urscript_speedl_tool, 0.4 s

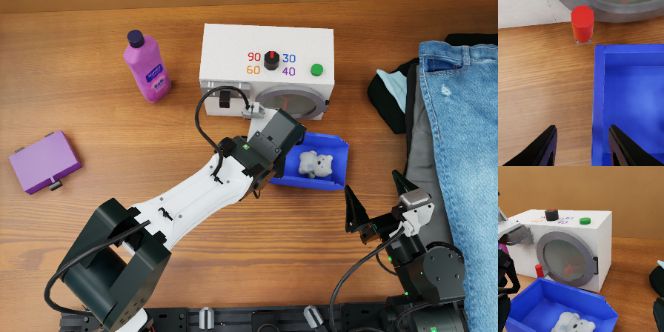R 214 698 208, -32 6 94, 94 10 32, 91. L 21 806 309, 5 87 48, 99 2 -14, 34. Camera 894, 0 95 33, 100 0 0

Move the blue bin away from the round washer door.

speedl(in_tool([0.000, 0.000, 0.000, 0.00, 0.00, 0.00]), a=5) # right
rq_move(0) # right
speedl(in_tool([-0.002, -0.001, 0.001, 0.00, 0.00, 0.00]), a=5) # left
rq_move(162) # left
